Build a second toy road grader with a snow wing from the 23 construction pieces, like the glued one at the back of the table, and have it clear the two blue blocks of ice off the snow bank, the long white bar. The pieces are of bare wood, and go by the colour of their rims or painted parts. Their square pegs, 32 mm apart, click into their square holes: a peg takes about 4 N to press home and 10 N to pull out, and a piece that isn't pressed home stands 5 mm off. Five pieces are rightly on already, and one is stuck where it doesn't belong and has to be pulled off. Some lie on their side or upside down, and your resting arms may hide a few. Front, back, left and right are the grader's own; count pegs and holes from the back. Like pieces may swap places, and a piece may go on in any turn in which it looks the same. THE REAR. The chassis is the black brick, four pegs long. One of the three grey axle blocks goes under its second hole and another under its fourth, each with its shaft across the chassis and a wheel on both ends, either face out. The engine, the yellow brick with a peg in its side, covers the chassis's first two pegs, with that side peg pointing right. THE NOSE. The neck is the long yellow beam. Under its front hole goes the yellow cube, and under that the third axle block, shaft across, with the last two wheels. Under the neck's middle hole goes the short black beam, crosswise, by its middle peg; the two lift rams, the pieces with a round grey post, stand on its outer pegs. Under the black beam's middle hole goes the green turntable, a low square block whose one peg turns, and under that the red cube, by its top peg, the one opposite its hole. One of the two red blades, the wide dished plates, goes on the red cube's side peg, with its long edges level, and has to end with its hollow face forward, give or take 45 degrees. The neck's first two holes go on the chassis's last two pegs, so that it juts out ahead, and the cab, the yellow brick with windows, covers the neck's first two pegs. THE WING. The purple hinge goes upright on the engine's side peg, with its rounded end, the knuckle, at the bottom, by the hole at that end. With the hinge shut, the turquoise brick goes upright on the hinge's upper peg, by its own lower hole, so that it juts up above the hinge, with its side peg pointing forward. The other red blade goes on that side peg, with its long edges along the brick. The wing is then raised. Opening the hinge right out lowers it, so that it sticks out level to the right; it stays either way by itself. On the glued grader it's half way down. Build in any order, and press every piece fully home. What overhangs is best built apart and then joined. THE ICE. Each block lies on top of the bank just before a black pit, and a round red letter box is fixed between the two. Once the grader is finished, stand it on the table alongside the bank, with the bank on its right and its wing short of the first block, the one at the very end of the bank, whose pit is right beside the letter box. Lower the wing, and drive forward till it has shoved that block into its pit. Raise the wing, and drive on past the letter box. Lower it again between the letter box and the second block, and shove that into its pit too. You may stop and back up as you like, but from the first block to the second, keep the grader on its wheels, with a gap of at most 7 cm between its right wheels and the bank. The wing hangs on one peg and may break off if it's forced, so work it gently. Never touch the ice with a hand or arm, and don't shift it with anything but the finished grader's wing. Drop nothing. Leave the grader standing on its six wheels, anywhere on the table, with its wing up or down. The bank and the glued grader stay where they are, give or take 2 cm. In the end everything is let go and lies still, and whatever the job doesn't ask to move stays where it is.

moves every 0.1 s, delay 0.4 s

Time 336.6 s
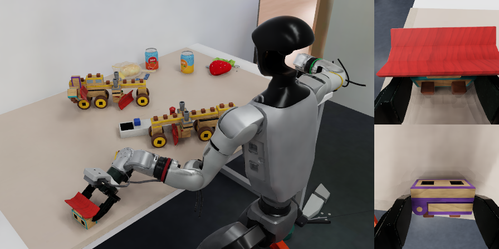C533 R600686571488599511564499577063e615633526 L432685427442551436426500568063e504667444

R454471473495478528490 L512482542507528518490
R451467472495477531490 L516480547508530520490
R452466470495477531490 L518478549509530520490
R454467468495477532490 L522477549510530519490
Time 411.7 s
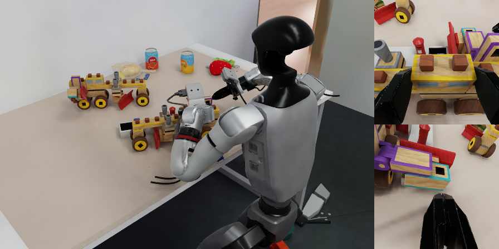C533 R521672554411545496482474595000e600648530 L503662522479543588597499524063e498662448

R492517500495502502500 L497501500
R495510500 L497501500
R498507497 L497501500
R500505496 L497501500
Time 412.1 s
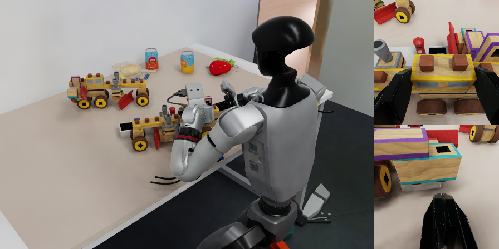C533 R517683553405531496495498600000e595657526 L503662522479543588597499524063e498662448

R500504495 L497501500
R500504496 L497501499
R500504496 L497501500
R500503496 L497501500
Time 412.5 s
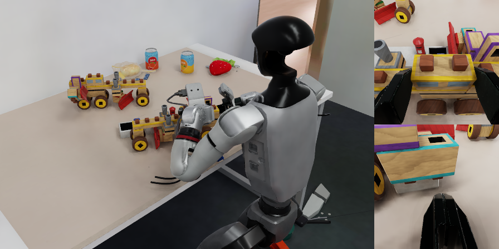C533 R515685554404529497497501600000e592659525 L503662522479543588597499524063e498662448

R500502498 L497501500
L497501500
L497501500
L497501500
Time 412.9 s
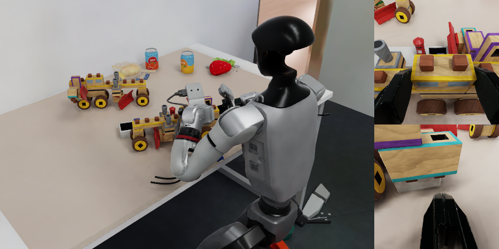C533 R515686553404529496496501600000e592659525 L503662522479543588597499524063e498662448

L497501500
L497501500
R494501499 L497501500
R488501498 L497501500
R487501499 L497501500
R489501500 L498501500
R494501501 L497501500
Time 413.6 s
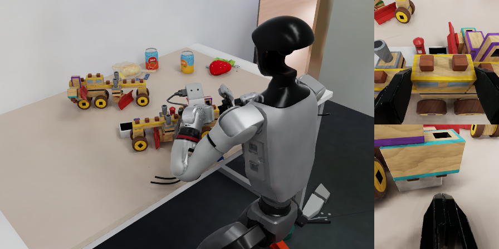C533 R515686553405530496496501600000e592659525 L503662522479543588597499524063e498662448

R497500502 L497501500
R500497502 L497501500
R499494502 L497501500
R496486507501500501500 L497501500
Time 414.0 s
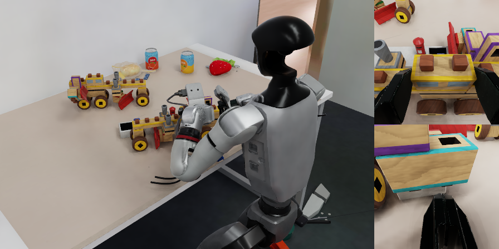C533 R511687552405529495495501600000e589660525 L503662522479543588597499524063e498662448

R493480514500500503500 L497501500
R493474517500501505500 L497501500
R495471518499502506500 L498501499
R496467513499501506500 L498501499
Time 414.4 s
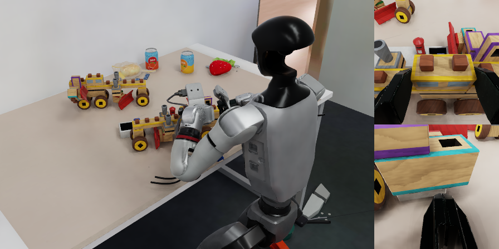C533 R511686552405530495495500600000e589659526 L503662522479543588597499524063e498662448

R497464511500501506500
R498464506500501506500
R497463501500500506500
R497464498500500506500
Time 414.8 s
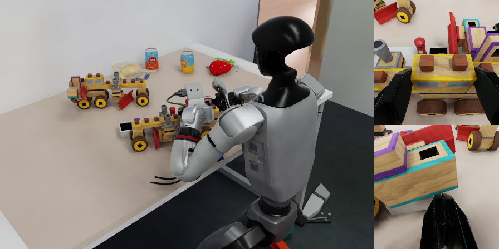C533 R509679556404527495495500600000e587657528 L502662522478543588597499525063e498662447

R498466495500499506500
R498469493500499506500
R500472492499500506500
R500476491499500505500
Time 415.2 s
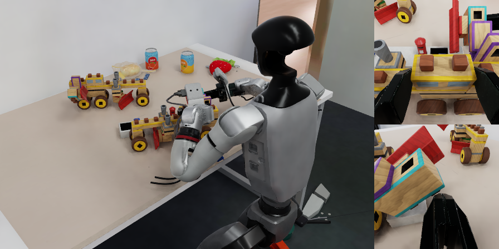C533 R509670558403523496496500600000e588654530 L502662522478543588597499525063e498662447

R501477489500499505500
R501480489500499504500
R501482489500499504500
R501484491499499503500
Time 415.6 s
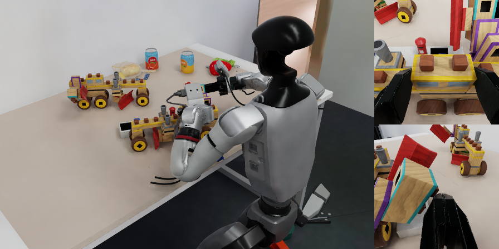C533 R509662556402519496496500600000e591653530 L502662522478543588597499525063e498662447

R501486491499499503500
R501488493
R501489494
R500491495
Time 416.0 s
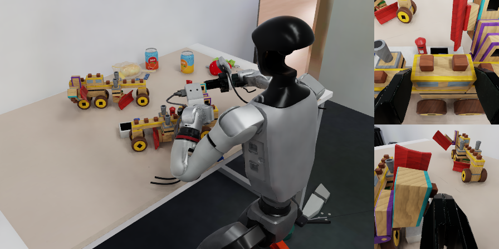C533 R509657553401516496496500600000e593652530 L502662522478543588597499525063e498662447

R501493497
R501494499
R501495500
R499496506
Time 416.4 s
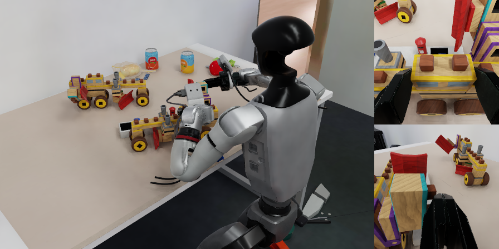C533 R510654551401515496496500600000e595652530 L502662522478543588597499525063e498662447

R498496512
R498497512
R499499508
R500499503
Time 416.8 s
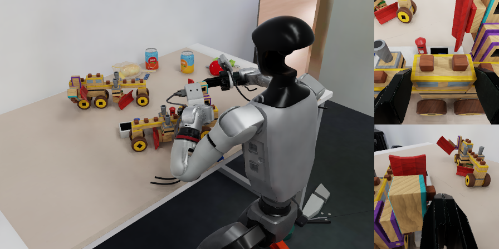C533 R510653550401514495495500600000e595652530 L502662522478543588597499525063e498662447

R500497502
R500496502
R500496502
R500497502
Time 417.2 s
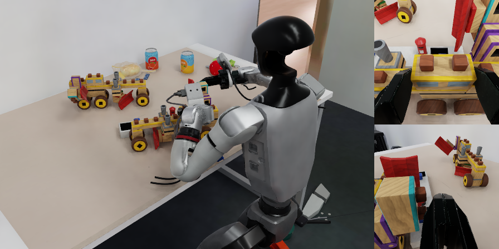C533 R509653553401514495495501600000e593651531 L502662522478543588597499525063e498662447

R500498502
R500498502
R500498501
hold
hold
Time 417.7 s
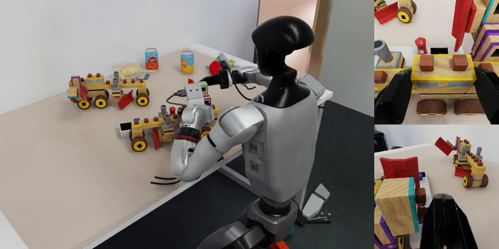C533 R509653553401514495495501600000e593651531 L502662522478543588597499525063e498662447

hold
hold
L486501497
L473501493
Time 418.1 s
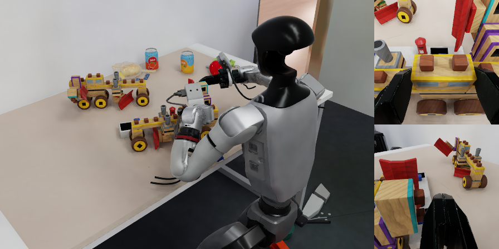C533 R509653553401513495495501600000e593651531 L502662522478543588597499525063e498661447

L462501490501499500490
L459500490
L459499491
L460499491500500501490
L463499491
L465499492
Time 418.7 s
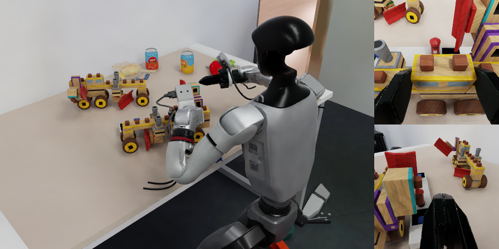C533 R509653553401513495495501600000e593651531 L493662520478542588597498525063e496659441

L469499493
L472500493
L476500494
L479500494
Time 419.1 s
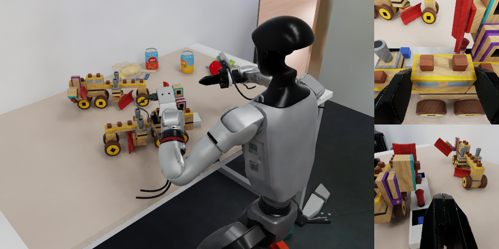C533 R509653553401513495495501600000e593651531 L480662517478542588597498525063e493654435

L482499495
L485499496
L489499497
L492499498
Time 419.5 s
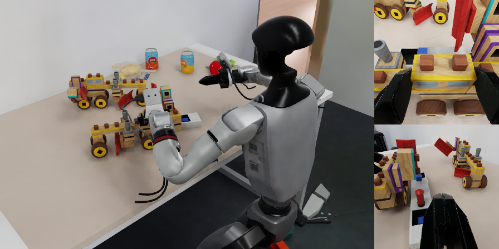C533 R509653553401513495495501600000e593651531 L470662515478542588597498525063e492651433

L495499499
L497499499
hold
hold
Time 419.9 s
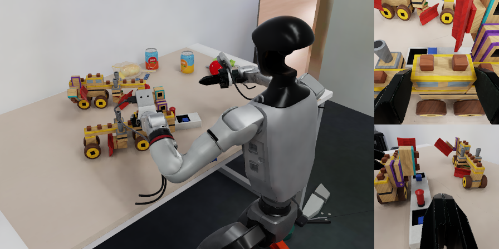C533 R509653553401513495495501600000e593651531 L465662513478542588597498525063e491649432

hold
hold
R492499490505502498500
R483498479510503495500
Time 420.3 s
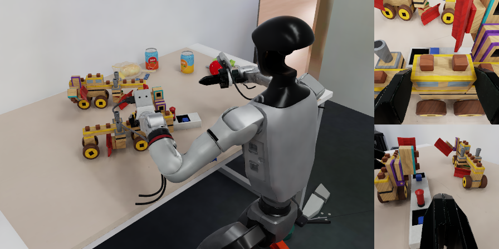C533 R509653553401513495495501600000e593651531 L465662513478542588597498525063e491649432

R472498465516505491500
R465498457519506489500
R462499453522507487500
R463501453523508486500
R467504457522508486500
R471506463520508487500
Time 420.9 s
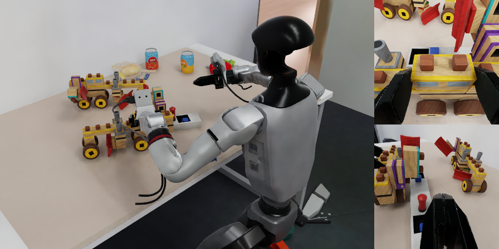C533 R502650546402519502500487599000e589650531 L465662513478542588597498525063e491649432

R473510481514506491500
R473514497508504494500
R478515509504504496500
R481510505
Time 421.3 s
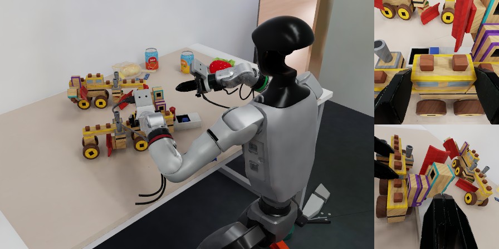C533 R488647528405529515503462592000e571648531 L465662513478542588597498525063e491649432

R489506503
R494502500
R497500498
R497499497
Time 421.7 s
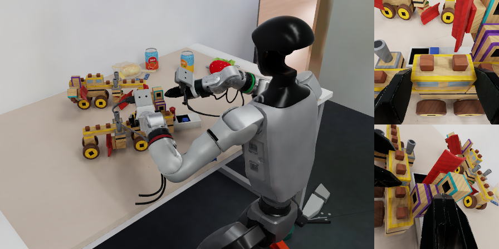C533 R480651526409534522504453588000e561646528 L465662513478542588597498525063e491649432

R497499498
R498499498
R499500498
hold
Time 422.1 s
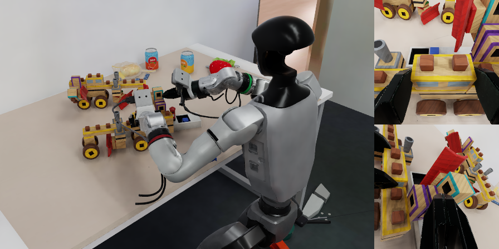C533 R478652527409534523504453588000e560645528 L465662513478542588597498525063e491649432

hold
hold
R497500499
R495501499
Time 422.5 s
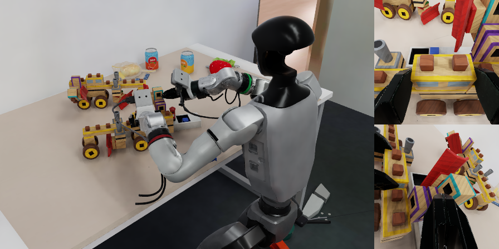C533 R478652526409534523504453588000e559645527 L465662513478542588597498525063e491649432

R496501503
R497501506
R496502514499500497500
R495504523498500494500
R495508527498500493500
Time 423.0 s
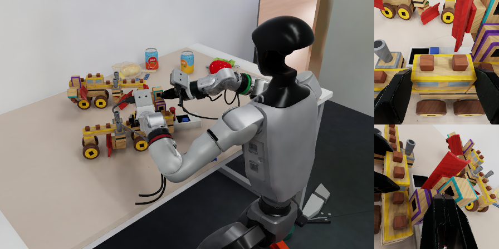C533 R477652526409534522504453588000e559645527 L465662513478542588597498525063e491649432

R495511528498501492500
R496514526498501492500
R496515525498502492500
R497517521499501493500
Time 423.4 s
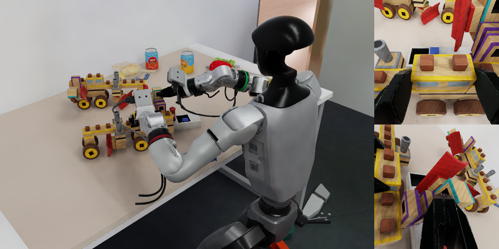C533 R475652530410538521501454589000e558642528 L465662513478542588597498525063e491649432

R498518519499501493500
R498518515499501494500
R499517513499501494500
R499516511499501495500
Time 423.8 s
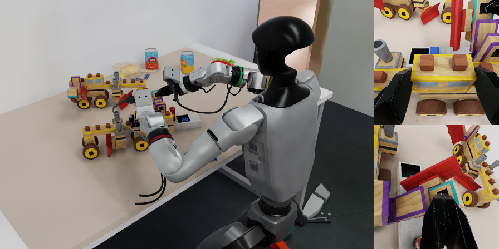C533 R473657538414546520497456590000e557639528 L465662513478542588597498525063e491649432

R500515509499501495500
R500514508499501495500
R500512507499501495500
R501511506500501496500
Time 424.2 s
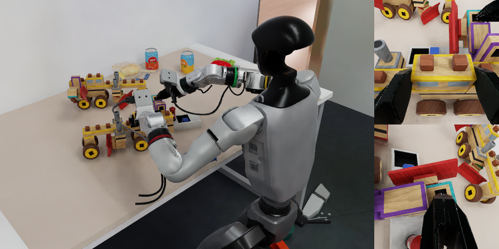C533 R472663542417552519494457590000e554637527 L465662513478542588597498525063e491649432

R502510505500501496500
R501509503500500497500
R501508503
R501505503500500498500
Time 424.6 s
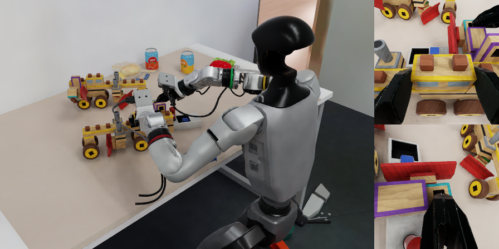C533 R472667544420557519492459591000e552637525 L465662513478542588597498525063e491649432

R501504503
R501503502
R501501502
R501495501
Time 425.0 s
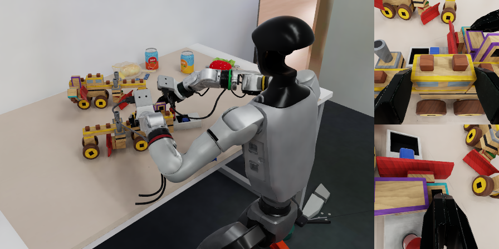C533 R472670545422559518491460591000e551637524 L465662513478542588597498525063e491649432

R501489500
R501490500
R501494500
R501498500
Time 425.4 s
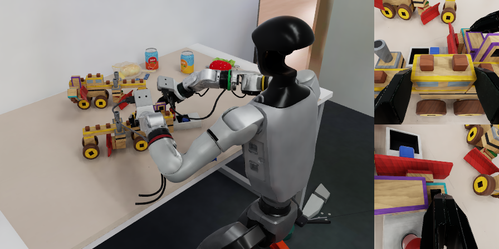C533 R472671545422560518491460591000e551637523 L465662513478542588597498525063e491649432

R501498501
R501498501
R501498501
hold
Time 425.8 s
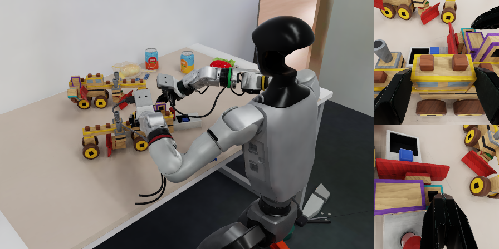C533 R472669545422560519490459591000e551636524 L465662513478542588597498525063e491649432

hold
hold
hold
hold
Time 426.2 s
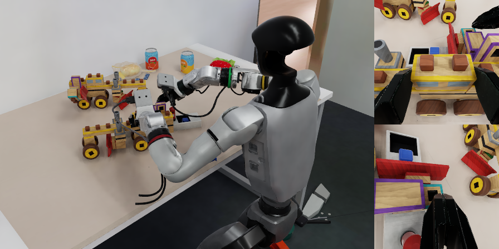C533 R472668545422560519490459591000e551636524 L465662513478542588597498525063e491649432

L494501499
L488502497
L483503496
L484503496
L484502497
L484502497
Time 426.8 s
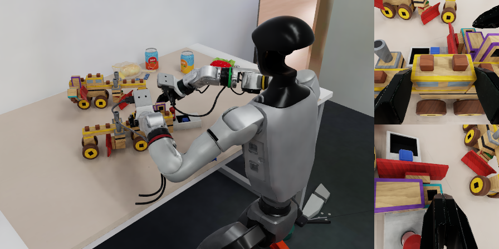C533 R472668545422560519490460591000e551636524 L463662513478542588597498525063e491649432

L486502497
L488502497
L492502498
L494502499501501500490
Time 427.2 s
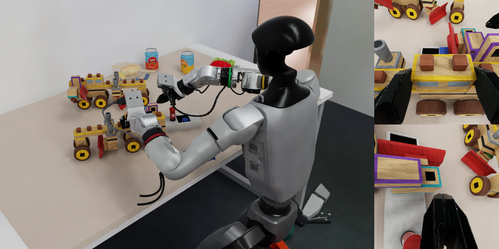C533 R472668545422560519491460591000e551636524 L457662511477542588597498526063e490647433

L498502500
L500502501
L502502501
L502503501
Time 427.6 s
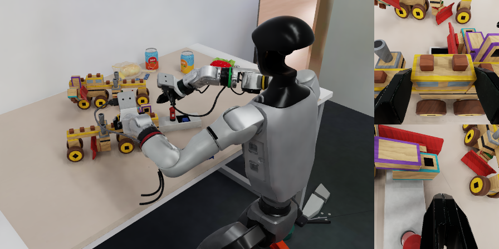C533 R472668545422560519491460591000e551636524 L452662510477542588596498526063e489646434

L502502502
L502502502
L503502502
L503502501
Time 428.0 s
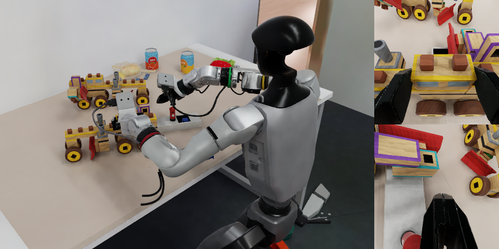C533 R472668545422560519491460591000e551636524 L452662510477541588596498526063e489646434

L503502501
L503502501
L502502501
L502502501
L502502501
L500501500500500499514
L499500500500500500505
L498497500
L497496500
L497496500
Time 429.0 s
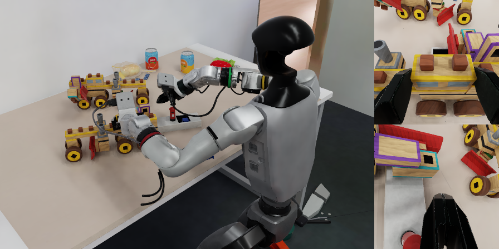C533 R472668545422560519491460591000e551636524 L452663510477542588597498526065e489646434

L497496500
L497496500
L497496500
L498496500
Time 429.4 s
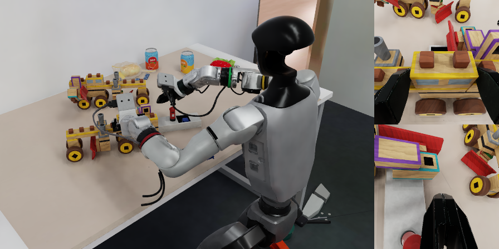C533 R472668545422560519491460591000e551636524 L452663510479542588597497525068e489646434

L498496500
L498496500
L500496500
L500497500
L500497501
L500497501
L500498501
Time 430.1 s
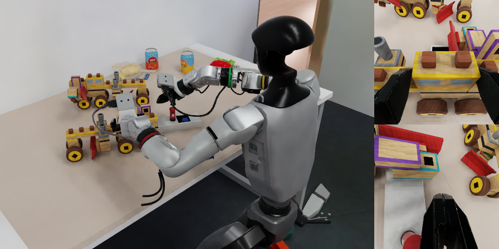C533 R472668545422560519491460591000e551636524 L452663510478542588597497526068e489646434

L500498501
L500498501
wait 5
R505489499 L502493493
R511478497 L503486486
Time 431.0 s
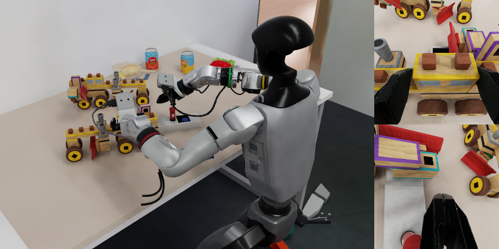C533 R472668545422560519491460591000e551635525 L452663510478542588597498526068e489645433

R516468493 L505474483
R518466488 L507467486
R518469489 L503465491
R516473490 L499468495
R512481493 L497476497
R509485495 L497485497499499497500
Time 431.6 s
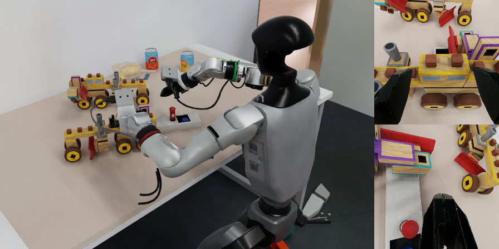C533 R477660545423560520491459591000e555633528 L452656505476541588597500526068e489642430

R505492497 L499497497499499497500
R502496499 L500502498
L500504498
L500503499
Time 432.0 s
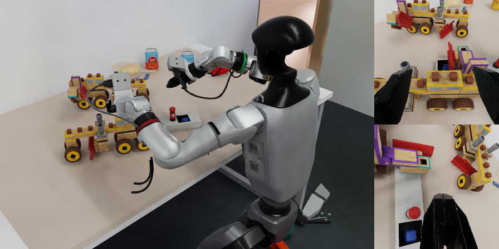C533 R482652543423560519490459591000e559630532 L451643504476540589597500526068e488636430

L500503499
L500503499
L500503499
L500502499
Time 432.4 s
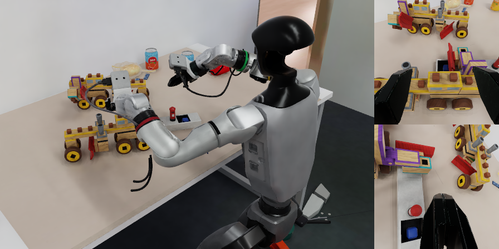C533 R483650542423561519490459591000e559629532 L451642504476540588596499526068e488635430

hold
hold
hold
hold
hold
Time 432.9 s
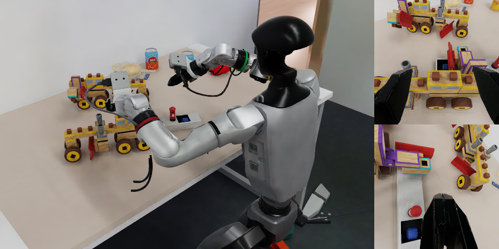C533 R483650542422560518490460591000e559629532 L451643503476541588596498526068e488635430

hold
hold
hold
hold
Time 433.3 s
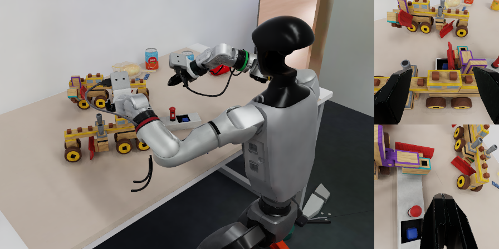C533 R483650542422560518490460591000e559629532 L451643503477541588596498527068e488635430

hold
hold
hold
hold
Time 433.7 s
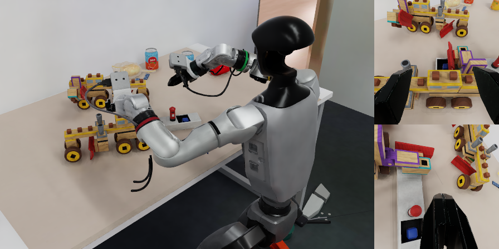C533 R483650542422560519491460591000e559629532 L451643503477541588596498527068e488635430

hold
hold
hold
hold
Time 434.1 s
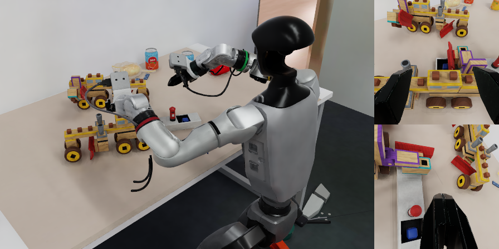C533 R483650542422560519491460591000e559629532 L451643503477541588596498527068e488635430

done
